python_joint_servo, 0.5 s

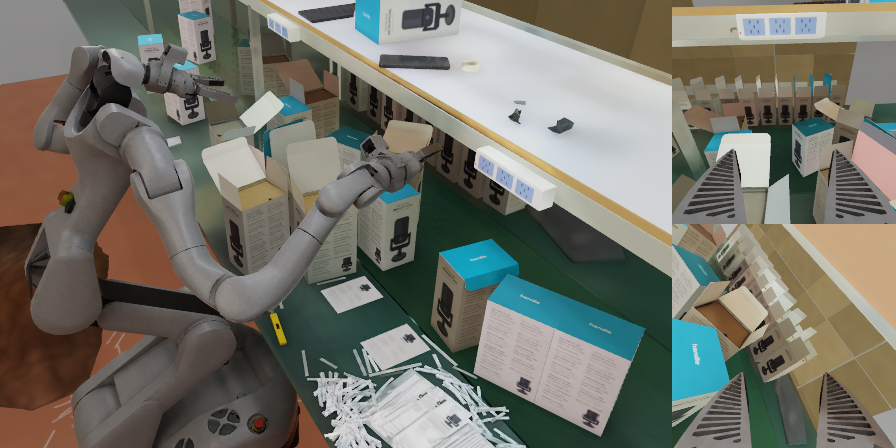R joints -46 -50 13 -123 0 -20 47, 652 -240 361, 83 48 -28, 49 -41 77, 98. L joints 88 33 -106 -166 -157 69 54, 334 320 408, 93 -1 -37, -2 -100 -3, 119. Base. Camera -162 -1315 1078, 38 73 -56, 89 -46 0
right.servo_j([-0.801, -0.875, 0.234, -2.140, 0.007, -0.351, 0.823])
right.gripper.move(0.098)
left.servo_j([1.539, 0.582, -1.845, -2.890, -2.732, 1.198, 0.949])
left.gripper.move(0.119)
base.move(0.000, 0.000, 0.000)

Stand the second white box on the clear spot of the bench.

right.servo_j([-0.643, -0.794, 0.068, -2.099, 0.108, -0.445, 0.820])
right.gripper.move(0.089)
